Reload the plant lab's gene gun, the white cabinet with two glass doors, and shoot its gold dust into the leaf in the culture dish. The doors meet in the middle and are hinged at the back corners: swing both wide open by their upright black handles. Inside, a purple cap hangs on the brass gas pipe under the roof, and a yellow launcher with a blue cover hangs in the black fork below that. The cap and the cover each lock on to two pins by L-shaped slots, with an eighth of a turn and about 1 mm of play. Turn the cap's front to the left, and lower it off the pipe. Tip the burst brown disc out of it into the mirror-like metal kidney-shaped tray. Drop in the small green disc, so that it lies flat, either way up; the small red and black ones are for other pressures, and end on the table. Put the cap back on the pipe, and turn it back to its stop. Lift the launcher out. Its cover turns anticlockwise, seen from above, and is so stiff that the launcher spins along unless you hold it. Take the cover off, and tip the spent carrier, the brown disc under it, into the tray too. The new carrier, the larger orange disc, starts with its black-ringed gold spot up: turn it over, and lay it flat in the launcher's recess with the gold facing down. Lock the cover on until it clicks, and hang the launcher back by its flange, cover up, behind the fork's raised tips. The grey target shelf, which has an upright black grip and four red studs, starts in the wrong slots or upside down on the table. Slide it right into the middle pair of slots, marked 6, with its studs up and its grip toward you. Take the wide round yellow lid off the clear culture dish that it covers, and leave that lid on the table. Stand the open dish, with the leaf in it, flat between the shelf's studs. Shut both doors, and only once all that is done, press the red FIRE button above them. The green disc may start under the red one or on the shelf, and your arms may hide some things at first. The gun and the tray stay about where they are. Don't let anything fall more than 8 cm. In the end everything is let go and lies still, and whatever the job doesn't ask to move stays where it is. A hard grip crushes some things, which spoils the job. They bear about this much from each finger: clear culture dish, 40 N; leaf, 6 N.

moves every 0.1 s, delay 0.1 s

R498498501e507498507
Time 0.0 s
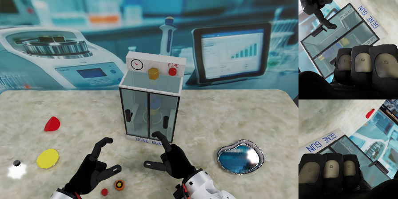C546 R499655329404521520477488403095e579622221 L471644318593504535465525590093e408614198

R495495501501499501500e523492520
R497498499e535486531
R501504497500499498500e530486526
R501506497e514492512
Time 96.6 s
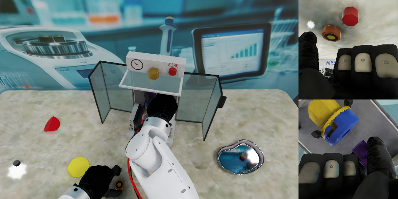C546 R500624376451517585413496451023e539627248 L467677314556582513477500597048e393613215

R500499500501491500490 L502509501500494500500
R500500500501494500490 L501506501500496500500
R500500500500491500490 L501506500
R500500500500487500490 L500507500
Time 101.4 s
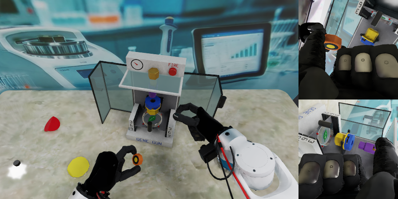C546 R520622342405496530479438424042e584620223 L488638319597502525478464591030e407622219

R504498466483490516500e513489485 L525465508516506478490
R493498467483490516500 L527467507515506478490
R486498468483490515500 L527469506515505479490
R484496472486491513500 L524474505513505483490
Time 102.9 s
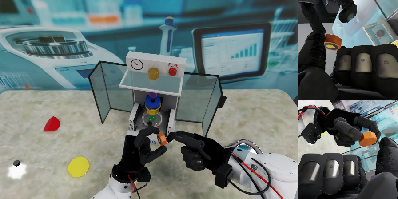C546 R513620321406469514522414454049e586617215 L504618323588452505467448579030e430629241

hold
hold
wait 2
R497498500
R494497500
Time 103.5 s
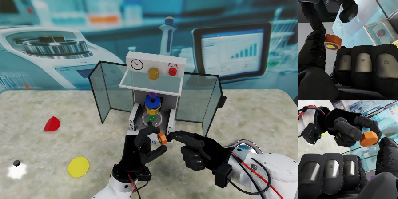C546 R513620321406469514522414454049e585618215 L504618323588452505467448579030e431629241

R491496501
R491496501500500499500
R492496501
R493496500
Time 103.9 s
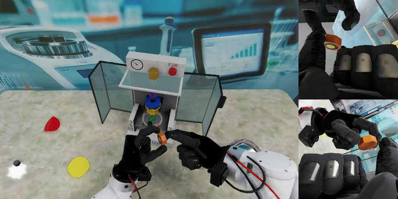C546 R509619321406470514521414454049e584618216 L504618323588452505467448579030e431629241

R495498500
R495498500500499499500
R494498501
R495497501
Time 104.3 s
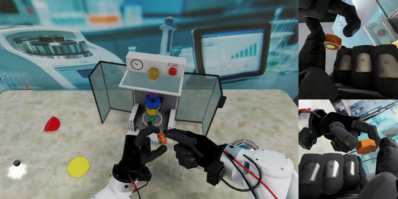C546 R507618322405471513520413454049e584619217 L504618323588452505467448579030e431629241

R498499500500500500463
R500500500500500500463
R500500500500500500487
R500500499500500500487
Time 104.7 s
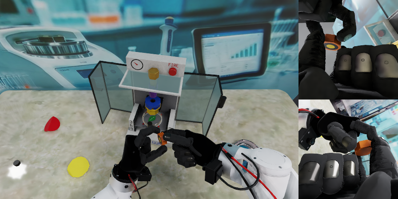C546 R507617322405471513520414454030e583619218 L504618323588452504467448579030e431629241

R500500499500500500487
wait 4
L500500500499500500524
L500500500499500500524
L499500500500500500514
hold
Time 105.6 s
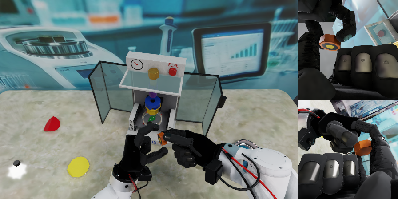C546 R507617322405471513520414454030e583619217 L505617323587452505467448579047e431629241

hold
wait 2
R505502500 L495503499
R509504499 L491506499
R515509500501500498490 L485509495498499501500
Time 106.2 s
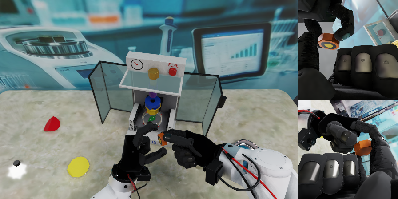C546 R508618321405470513521414454030e585619217 L503618323587452505467448579047e429629240

R519512500503499496490 L481511491496498503500
R514519504507497491490 L484508487494496505500
R507525508511495488490 L490503485492495506500
R500529510515492485490 L493501493490494507505
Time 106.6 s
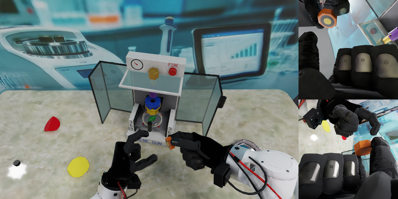C546 R513625322402480506514417446030e589616219 L497623319590459513467453582047e423628232

R498533511517491482490 L494502503489493508505e493496469
R497534512517491481490 L494503517486491511506e496496473
R496533511517491481490 L493505526482489513505
R494532511518491481490 L494504532481488514506
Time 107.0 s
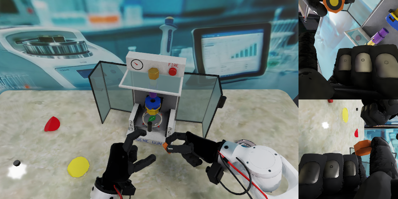C546 R512639326401508491501432427030e593615228 L495626325593481532463466587054e420627221

R492532510518490481490 L495505535481488515505
R489532508518490481490 L495504538481488514506
R487531508518491482490 L496503540481488514505
R484530506518491482490 L497502541481488515506
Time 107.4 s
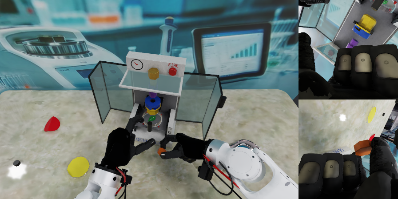C546 R508652330409539485495455411030e593615235 L493632341586515549454483587062e422627221

R481529505518490482490 L497500542481488515500
R479528503518490482490 L499501543481488514505
R478528503518491482490 L500502543482489514500
R477527502517491483490e491503518 L501503538485491512505
